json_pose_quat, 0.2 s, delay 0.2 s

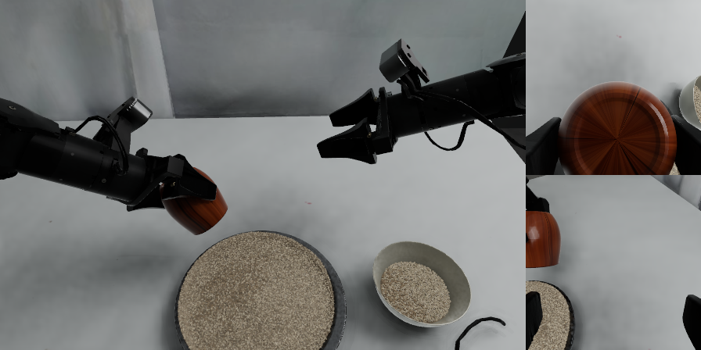R 425 -110 189, 19 88 -43, 93 -30 -19, 100. L 351 98 139, 28 -69 -67, -34 -72 60, 75. Camera 12 -18 494, 73 2 -69, 1 -100 -2
{"right": {"position": [0.425, -0.110, 0.189], "rotation": [0.377, -0.712, -0.457, -0.376], "gripper": 0.100}, "left": {"position": [0.351, 0.098, 0.139], "rotation": [0.357, 0.907, -0.110, 0.195], "gripper": 0.075}}

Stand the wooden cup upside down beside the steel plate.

{"right": {"position": [0.425, -0.109, 0.189]}, "left": {"position": [0.306, 0.144, 0.112], "rotation": [0.242, 0.907, -0.255, 0.231], "gripper": 0.035}}
